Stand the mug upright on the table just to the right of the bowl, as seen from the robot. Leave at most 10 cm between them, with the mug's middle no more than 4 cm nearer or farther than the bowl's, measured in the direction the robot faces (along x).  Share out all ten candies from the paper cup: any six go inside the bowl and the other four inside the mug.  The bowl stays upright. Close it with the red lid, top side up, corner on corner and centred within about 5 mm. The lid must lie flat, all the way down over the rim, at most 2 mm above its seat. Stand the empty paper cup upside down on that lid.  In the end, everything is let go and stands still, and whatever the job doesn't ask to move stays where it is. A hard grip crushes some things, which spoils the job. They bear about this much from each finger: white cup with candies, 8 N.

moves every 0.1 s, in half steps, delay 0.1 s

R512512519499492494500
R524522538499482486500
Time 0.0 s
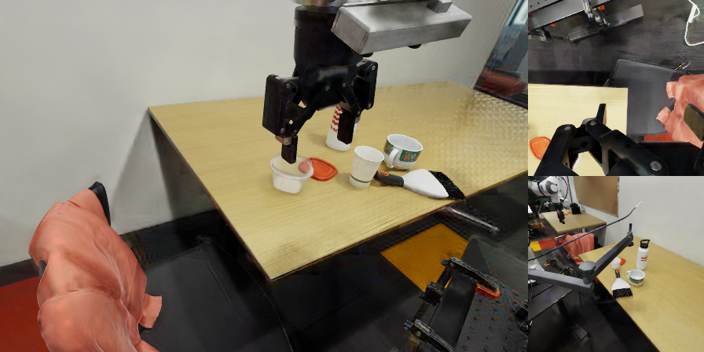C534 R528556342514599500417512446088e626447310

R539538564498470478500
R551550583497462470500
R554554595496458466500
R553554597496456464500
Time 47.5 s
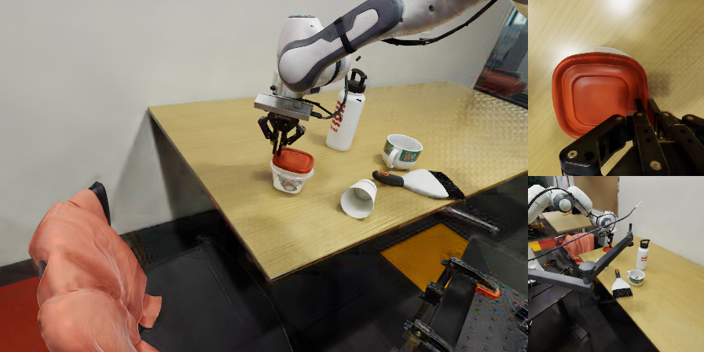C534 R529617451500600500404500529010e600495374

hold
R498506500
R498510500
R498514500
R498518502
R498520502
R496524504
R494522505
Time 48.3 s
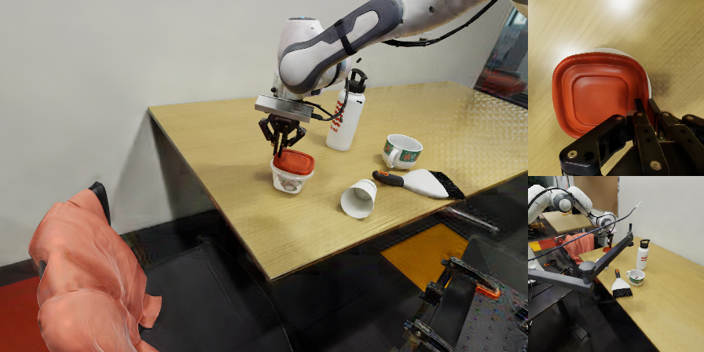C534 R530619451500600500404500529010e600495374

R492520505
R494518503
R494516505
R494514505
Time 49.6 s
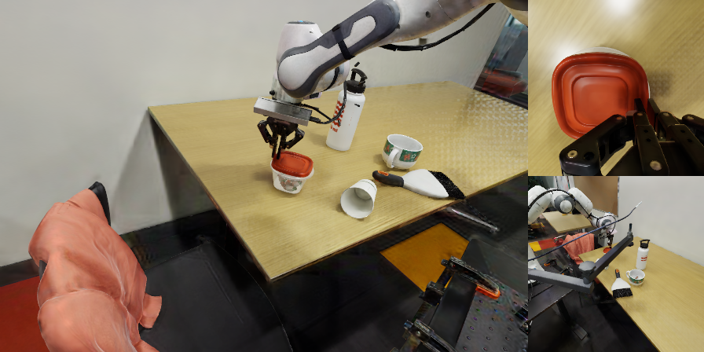C534 R529620451500600500404500529010e599497375

R500506498
R502504498
R502504496
R502504496
R502504496
R502504496
R502504496498500498515
R502504496498500498515
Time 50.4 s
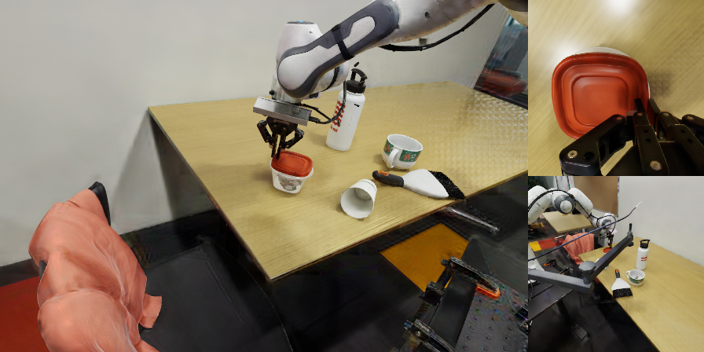C534 R528620452500600500404500529010e599498375

R502504496498500498515
R506504495498500498506
R511504493
R511504493
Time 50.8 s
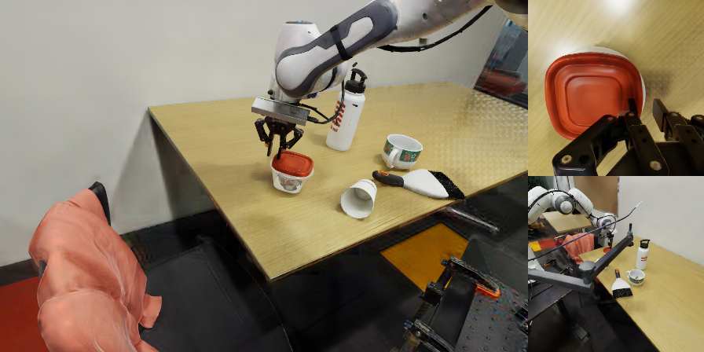C534 R527620452500600501404499529024e599498375

R511504493
R511504493
R511504493
R511504493
R511504493
R509492493
R509480493
R509462493
R509444493
R509418493
R508394495
R505390493
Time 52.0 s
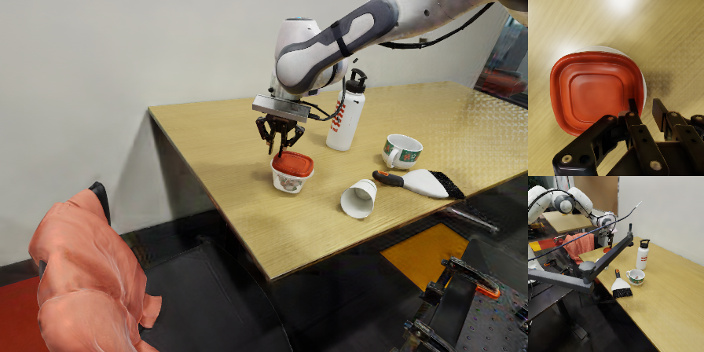C534 R528618452501600500404501529024e599497374

R505398489
R502424484
R502448480
R502464478494500503500
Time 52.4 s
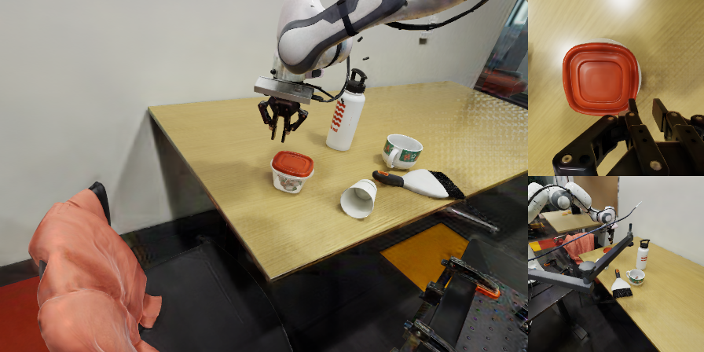C534 R528607454502600502404501529024e600492372

R504472477494500503500
R502470478494500505500
R502472482
R505476487
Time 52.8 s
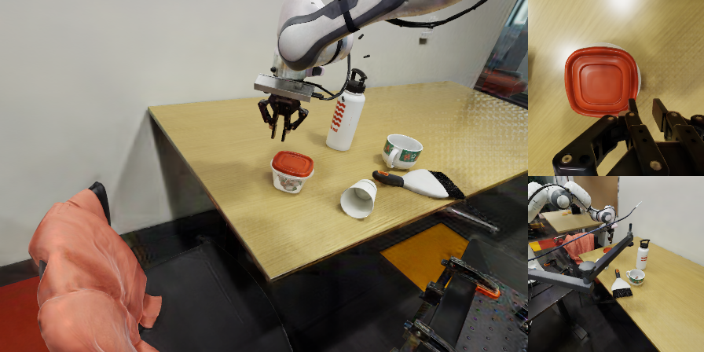C534 R528605452501600500405501530024e601490372

R507484493
R506494497
hold
R498506500
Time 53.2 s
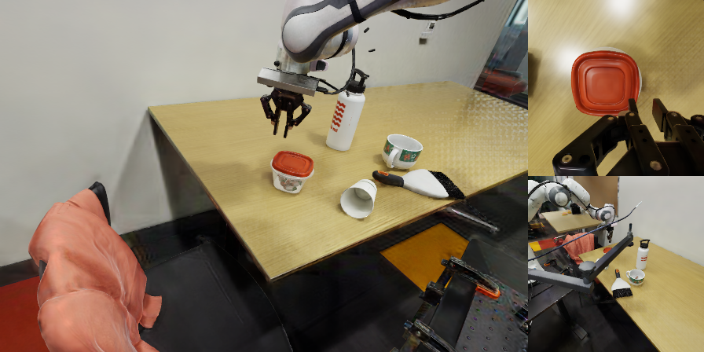C534 R529603451500600499404501529024e602488371

R496506502
R494504505
R494504505
R495502507
R495502507
R495502507
R495502507
R518504514502498500514
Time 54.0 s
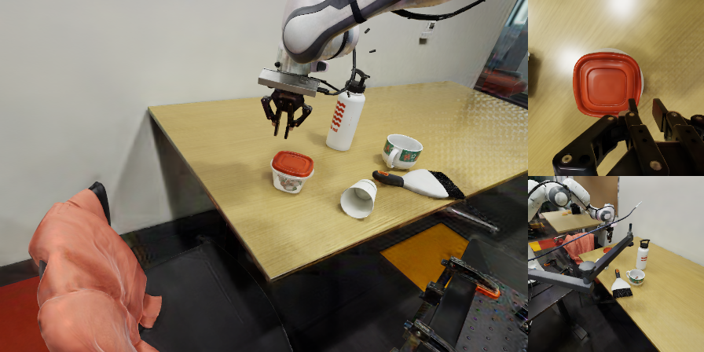C534 R529603450500600499404501529024e602487371

R539504522502498500514
R580506538502496500512
R616508548502494500500
R640508552502492500500
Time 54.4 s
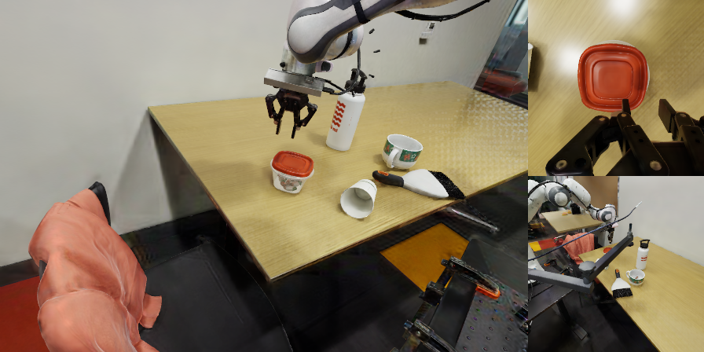C534 R537604455500600499404501527038e606487372

R654504550502492500500
R655498544502492500500
R651494538502492500500
R649494537502490500500
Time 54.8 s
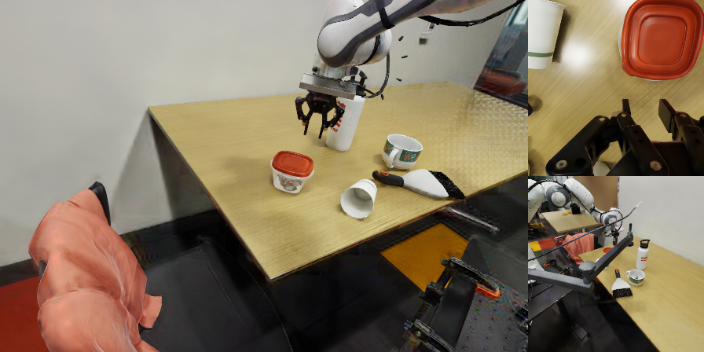C534 R559606465500600499403500524038e615486375

R646494535502490500500
R645496537502490500500
R645498537502490500500
R645498539502490498500
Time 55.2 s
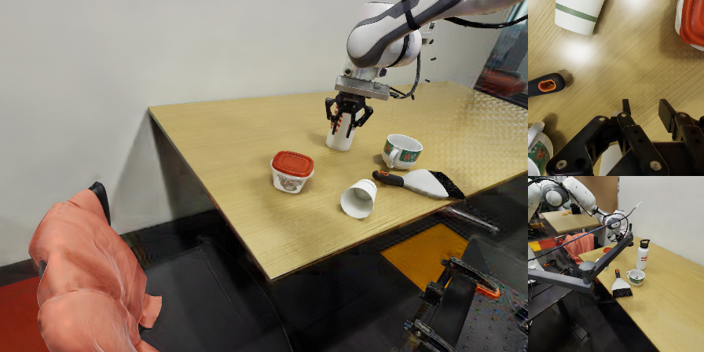C534 R579606471499600498402500520038e623485377

R643498539502490498500
R641498541502492500500
R640498546502492500500
R640500552504492500500
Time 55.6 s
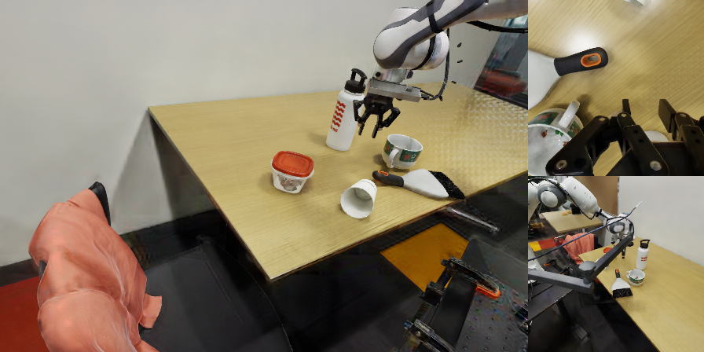C534 R601607478500600498401500515038e631485378

R639502556502490500500
R637508558502490500500
R637512560500490500500
R637514558498490498500
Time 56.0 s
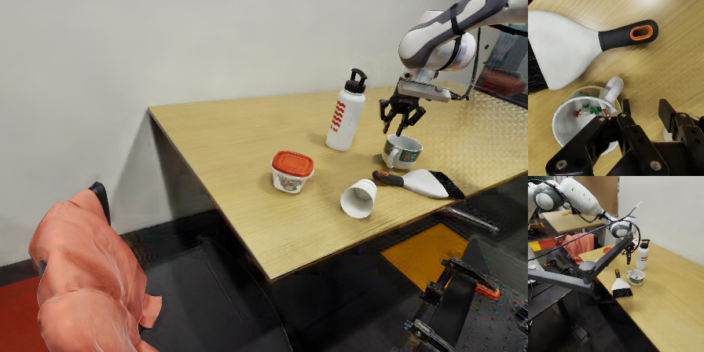C534 R623606485499600501401499511038e639487379

R639514560498490498500
R627512557498492498500
R617512556498492498500
R598518548498494498500
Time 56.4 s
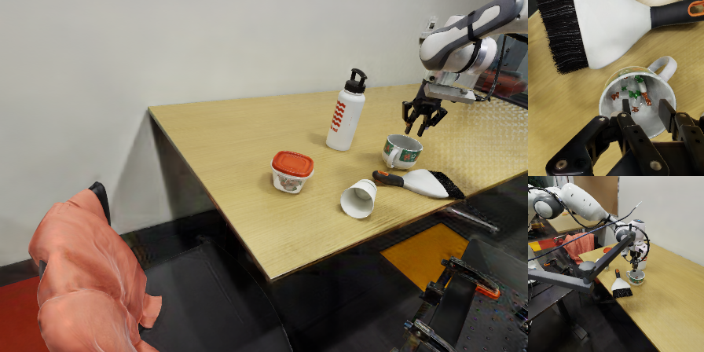C534 R646607493500600501400500506038e647495382

R581526544498494500500
R552536533
R531542523
R514532515
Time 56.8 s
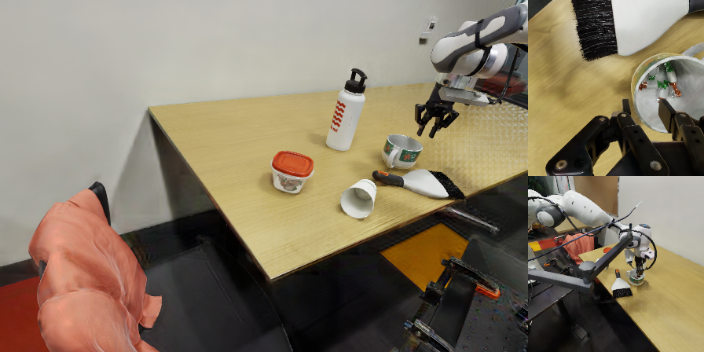C534 R656611497499600501400499504038e651502385

R505520510
R503506508
R503500506
R500498504
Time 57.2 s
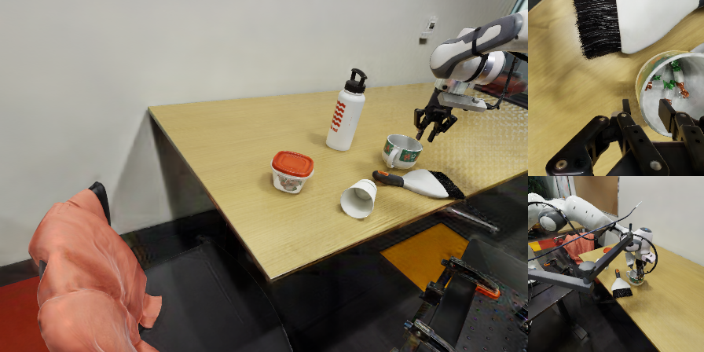C534 R657614498498600501400498503038e651506386

hold
hold
R504504498
R504504498
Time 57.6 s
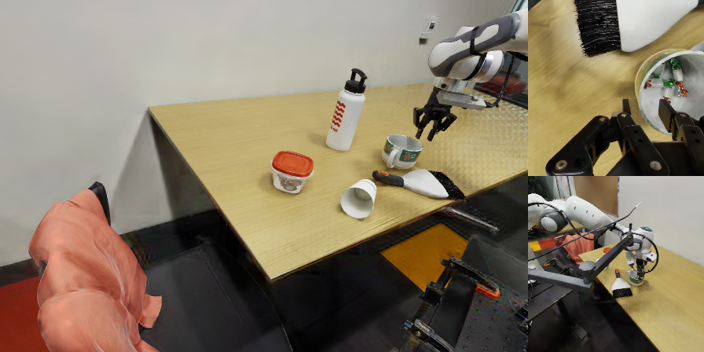C534 R657613499499600500400499503038e650507386

hold
hold
hold
hold
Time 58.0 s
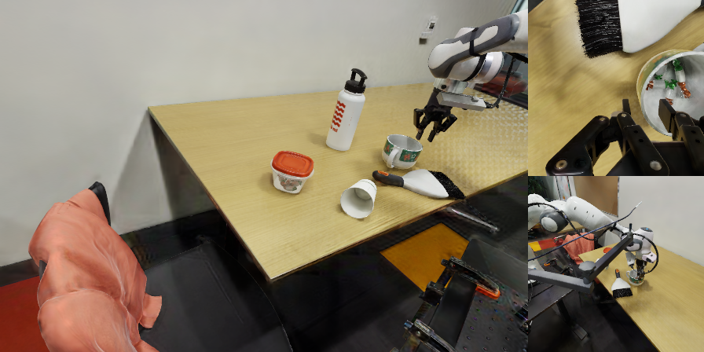C534 R657614499500600500400500503038e650507386

hold
R496512498
R493526495
R493540495
R494550497
R496552502
R499548506
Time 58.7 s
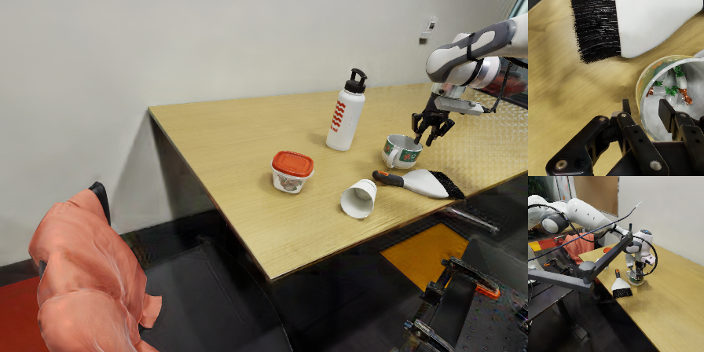C534 R656620497499600498400499503038e650509387

R501532510
R501518512
R501506514506500497462
R501502514506500497462
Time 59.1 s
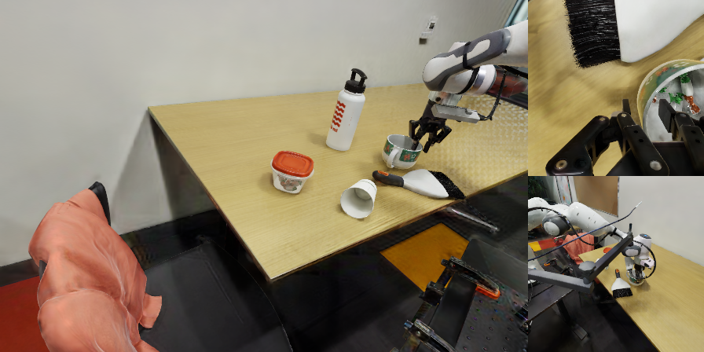C534 R656623496499600498400499503036e650512388

R501500512506500497464
R501502510504500498475
R501504506504500498485
R502504502502502498491
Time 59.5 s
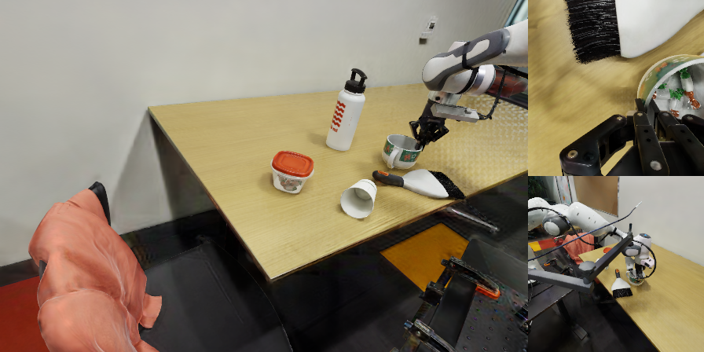C534 R656623498499600499400499503009e650512388

R502506500500502498492
R502506500500502500492
R502506500
R502506500
R502506500
R502506500
R502506500
R502506502
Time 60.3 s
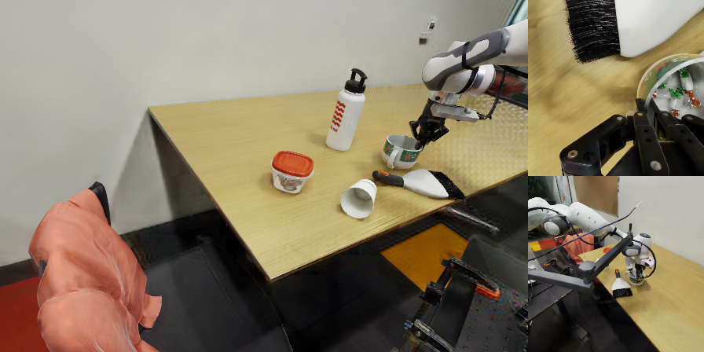C534 R656623498499600499400499503009e650512388

R502506502
R502506502
R502506502
R502506500
R502504500
R502504500
R502504500
R502504500
R502504500
R502504500
R502504500
R494482499
R488460497
R448454483
R407450472
R366452454
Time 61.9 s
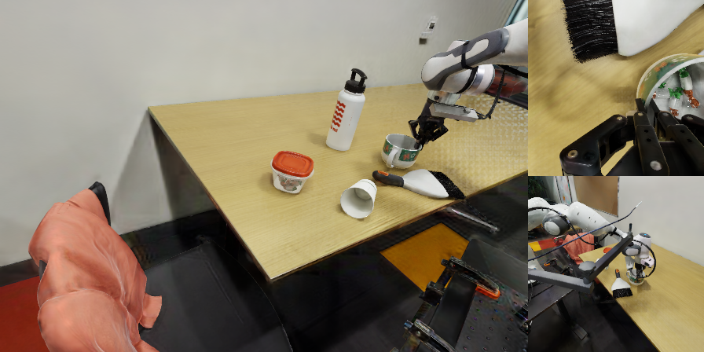C534 R653622498500600501400499505009e648510387

R343454440
R340454430
R345454426
R353454423
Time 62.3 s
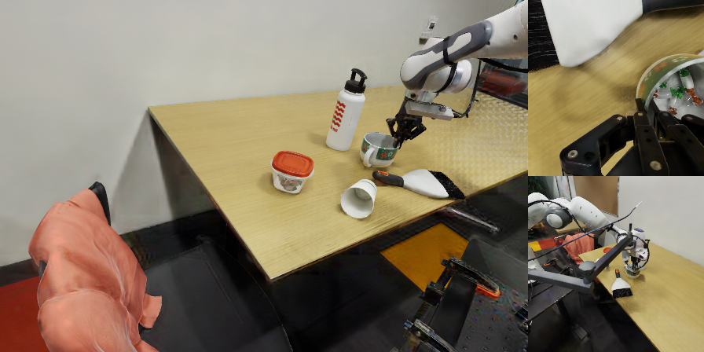C534 R629622494499600501400499505009e640504387

R359452424
R361452426
R362454428
R364454432
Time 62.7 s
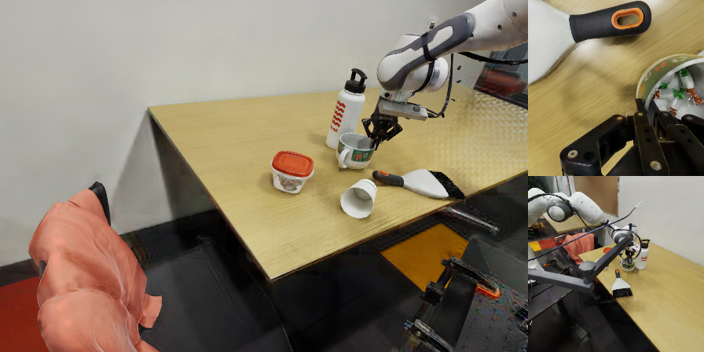C534 R606622486499600500400499505009e631499385

R368454433
R393454443
R419454452
R458454466
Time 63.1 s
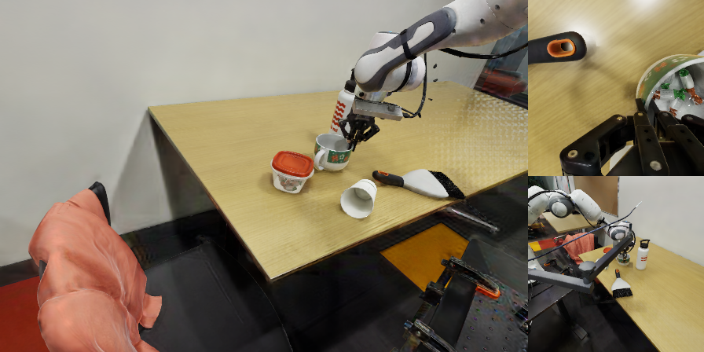C534 R589622480499600500400499505009e624497383

R486454477
R502454484
R504454485
R504454485
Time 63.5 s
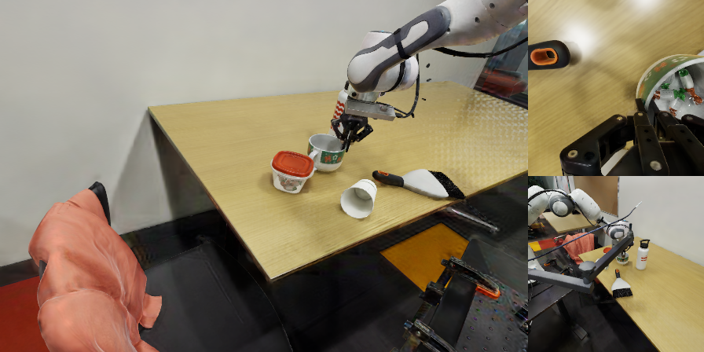C534 R585622478499600500400499505009e622496382

R504454483
R503456486
R501460488
R497470490
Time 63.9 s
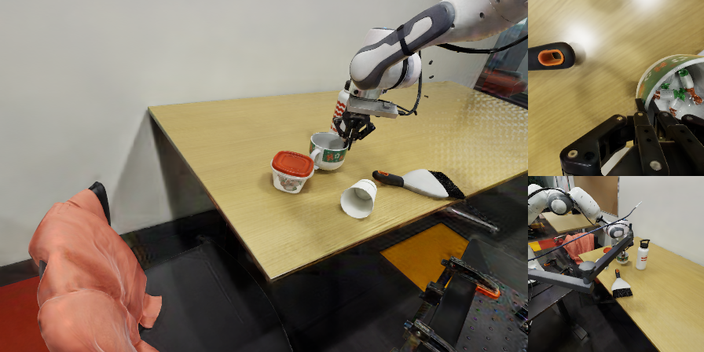C534 R586618477500600500400500504009e623493381

R497484492
R500498496
R500506498
R500508502
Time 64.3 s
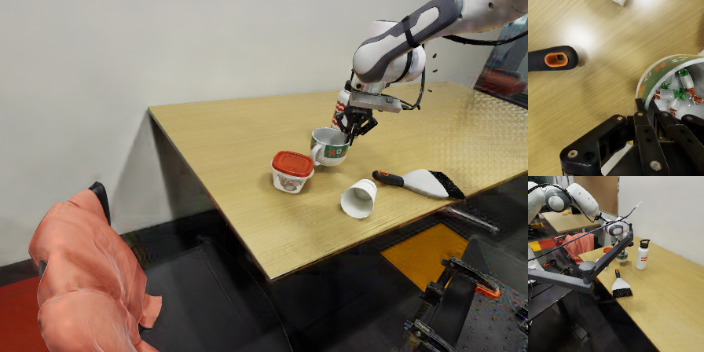C534 R586616476500600500400500504009e623490380

R499506506
R497506508
R497506508
R497504508
R497504508
R497504508
R497504508
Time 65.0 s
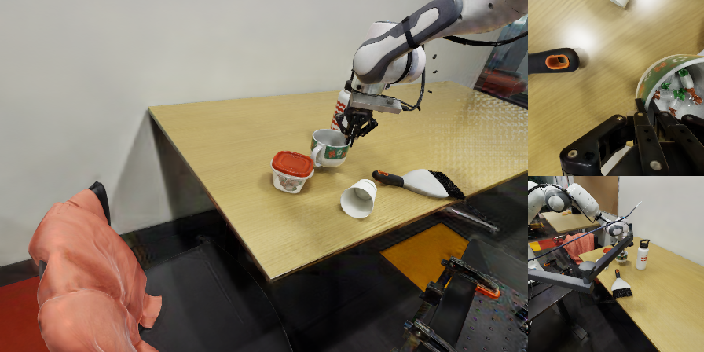C534 R586616476500600499400500504009e623491380

R497502506
hold
hold
hold
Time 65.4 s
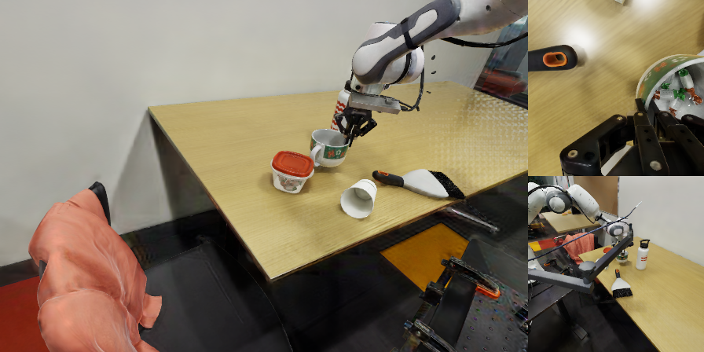C534 R586617477499600499400499504009e623492381

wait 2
R502514498
R502528498
R502540498
R500546502
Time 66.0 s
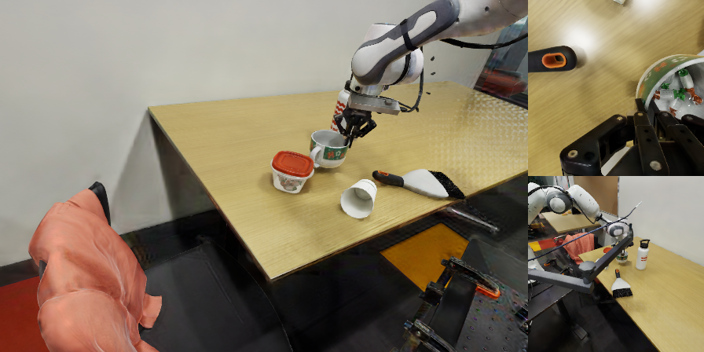C534 R586619476500600498400500504009e623493381

R499536506
R499522510
R497510512506500499492
R499508510506500499492
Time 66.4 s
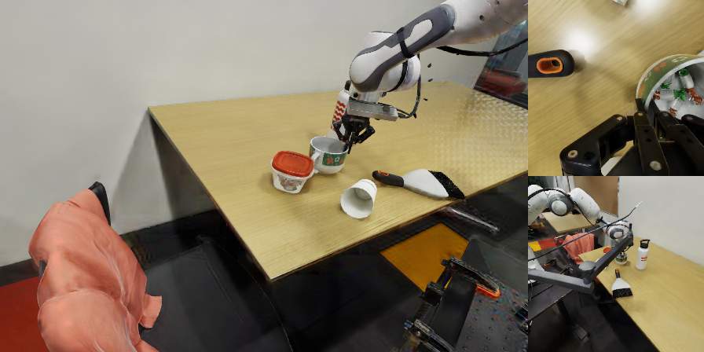C534 R586622475500600497400500504009e623495382

R499508508
R499508508
R499508506
R500508504
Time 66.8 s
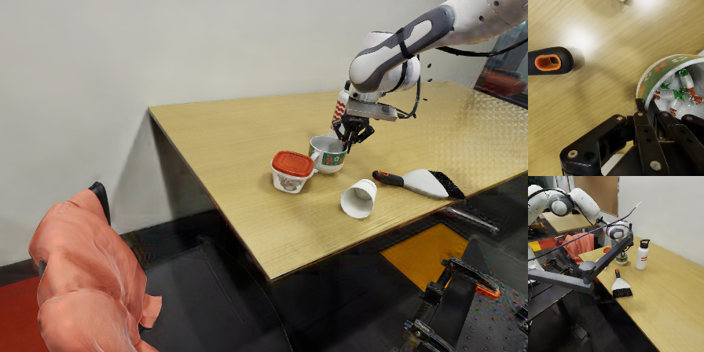C534 R585622476499600499400499504009e623495382

R502508500
R502508498
R504506496
R504506496
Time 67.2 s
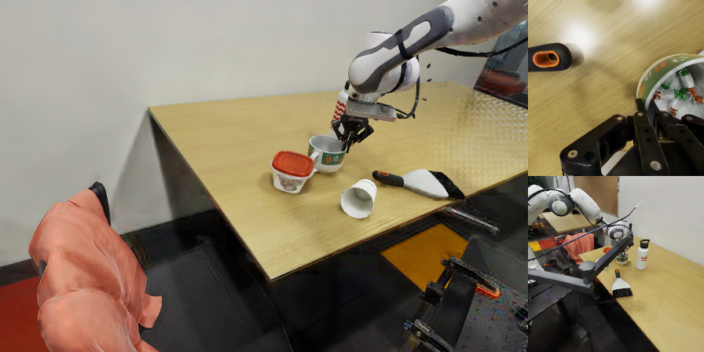C534 R585622477500600500400500503009e622495382

R504506496
R504506496
R502506496
R502506496
R502506496
R502506496500500500525
R502506496500500500525
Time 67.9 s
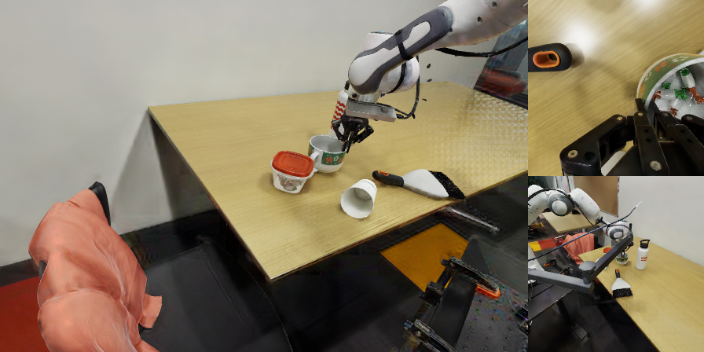C534 R585623477500600500400500504009e622496382

R502504496498500500525
R498496498500498500515
R496486502500498500506
R496482504
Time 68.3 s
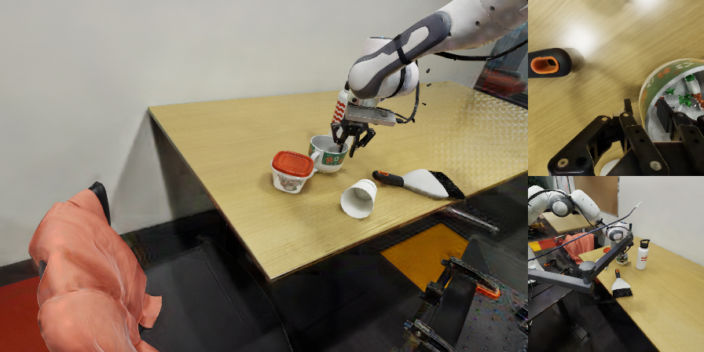C534 R586625476500600500400500504034e622496383

R498482504
R500484504
R500488502
R502494498
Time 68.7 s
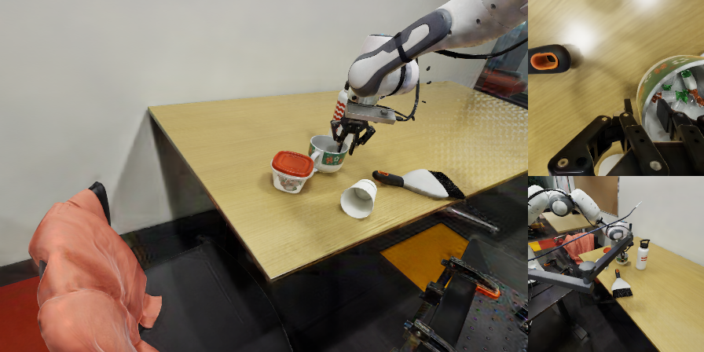C534 R585623477500600501400500504034e622496382

R502500496
R501502494
R501476494
R500450496
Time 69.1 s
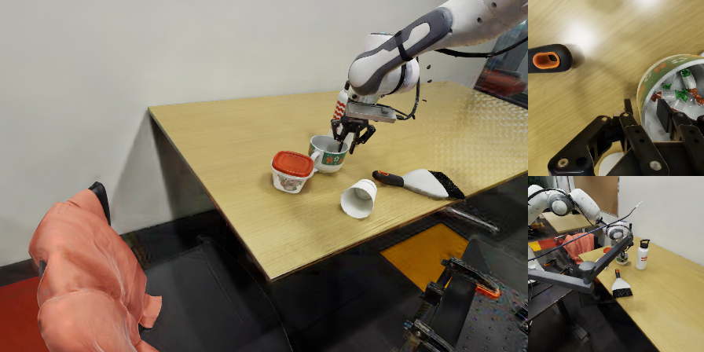C534 R586623477500600500400500504034e622494382

R500414498
R500390496
R499412494
R499446488
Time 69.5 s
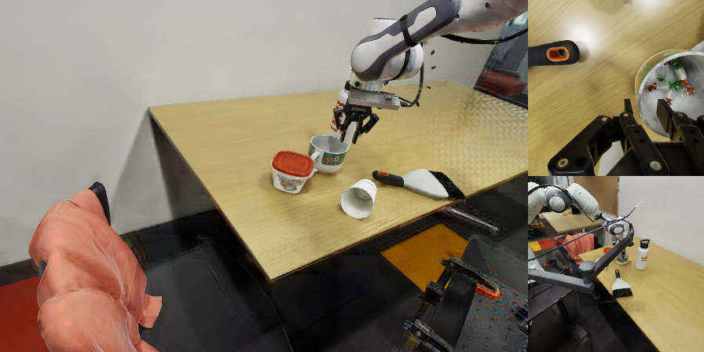C534 R586610478502600501400502504034e622490380

R500482484
R500506482
R498512484496500504500
R499510486
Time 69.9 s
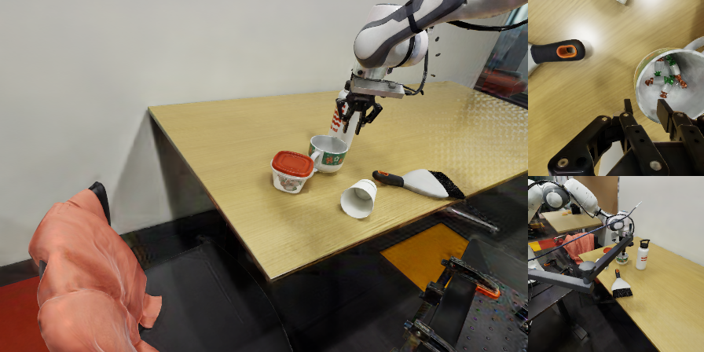C534 R586607477502600500400502503034e623487378

R497504492
hold
R496498500
R496496502
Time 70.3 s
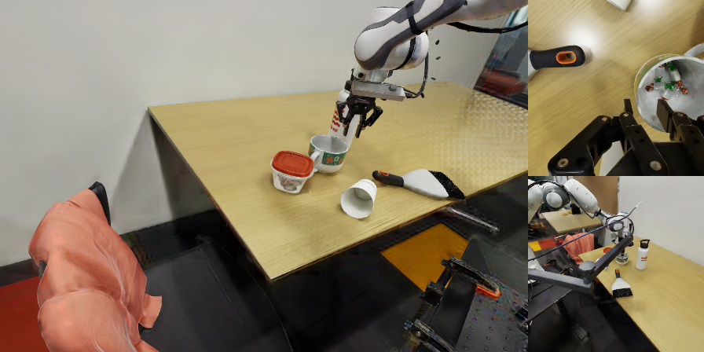C534 R586608476501600499400501503034e623487378

R498498502
hold
hold
hold
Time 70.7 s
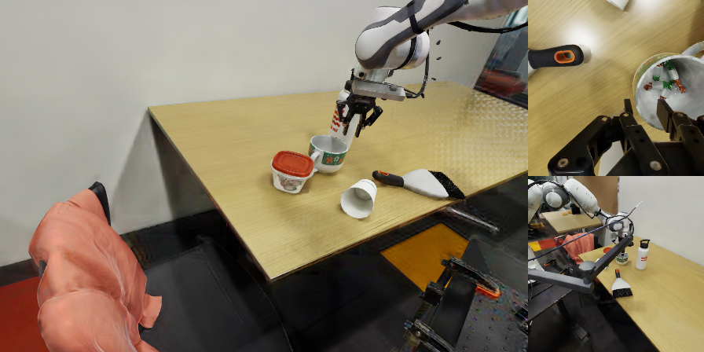C534 R586608476500600500400500503034e623487378

hold
hold
R503476492496504502540
R506452483490508503540
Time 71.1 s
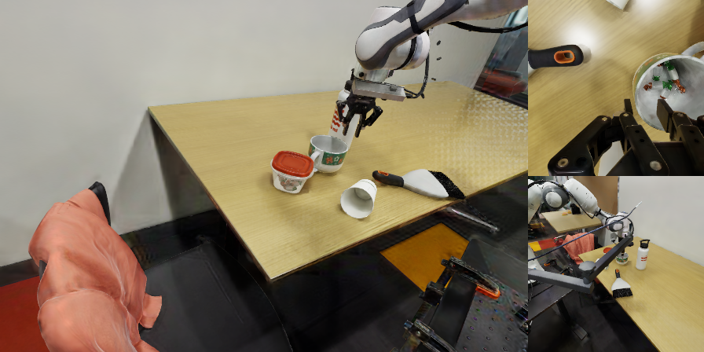C534 R586608476500600500400500504036e624486378

R516432460479518506540
R526418439469524507540
R532432424461530510532
R534454418459534510523
